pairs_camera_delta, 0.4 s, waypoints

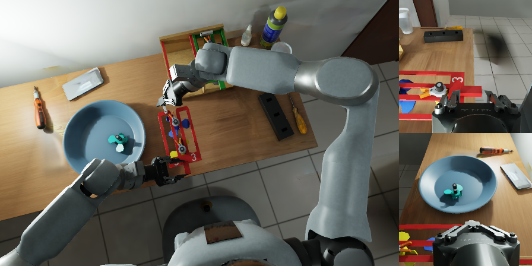R -144 -95 1007, -62 33 71, -25 -94 22, 0. L -50 118 983, 74 -3 67, 25 94 -24, 44. Camera 1109, 0 -23 -97

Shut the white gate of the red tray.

R: position x=+11 y=-8 z=+23 rotation rx=-0.1 ry=+0.2 rz=+0.1 | L: rotation rx=-0.1 ry=+0.0 rz=+0.0 grip=-44
